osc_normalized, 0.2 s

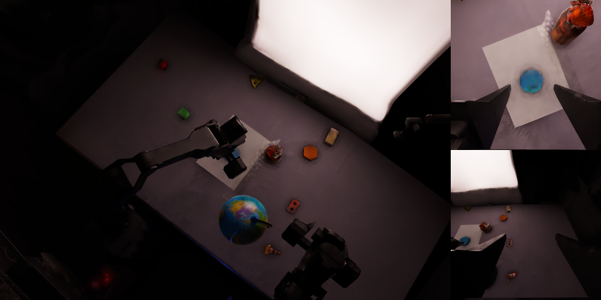R 346 -246 284, 77 0 -64, 1 -100 1, 86. L 405 125 54, 31 -10 -95, -31 -95 0, 75. Camera 118 -104 1297, 22 18 -96, 65 -76 0

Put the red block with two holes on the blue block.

[0.000, 0.000, 0.000, 0.000, 0.000, 0.000, -1.00, -0.043, 0.011, 0.065, 0.000, 0.000, 0.000, -0.74]
